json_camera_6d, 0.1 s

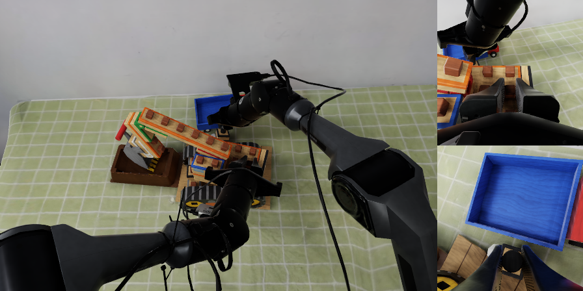R 16 -59 806, -38 18 91, 89 -19 41, 18. L 64 38 662, 26 -43 86, 96 21 -19, 13. Camera 711, -5 -54 -84
{"right": {"position": [0.016, -0.059, 0.806], "rotation": [-0.244, -0.966, 0.084, 0.892, -0.189, 0.411], "gripper": 0.018}, "left": {"position": [0.064, 0.038, 0.662], "rotation": [0.098, -0.876, -0.471, 0.961, 0.207, -0.185], "gripper": 0.013}}

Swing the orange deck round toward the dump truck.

{"right": {"position": [0.012, -0.048, 0.812], "rotation": [-0.272, -0.956, 0.111, 0.891, -0.207, 0.404], "gripper": 0.003}, "left": {"position": [0.064, 0.038, 0.662], "rotation": [0.099, -0.876, -0.471, 0.960, 0.208, -0.185], "gripper": 0.000}}
